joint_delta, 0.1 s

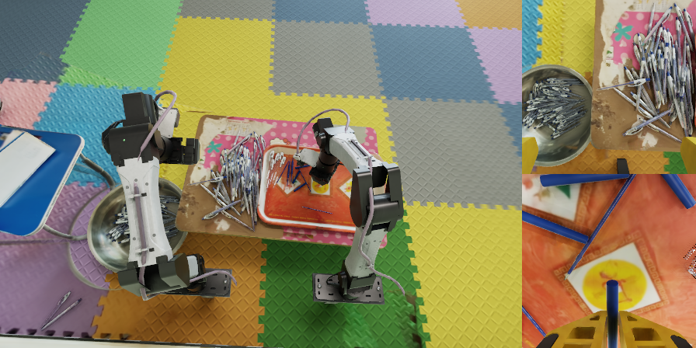R joints 12 111 80 -60 1 -48, 346 -156 56, -1 -1 -100, 87 -50 -1, 6. L joints 13 76 98 -84 7 12, 274 274 317, 48 -1 -88, -1 -100 1, 94. Camera -132 35 984, 46 1 -89, 4 -100 1

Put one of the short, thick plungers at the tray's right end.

R491480484499495501494
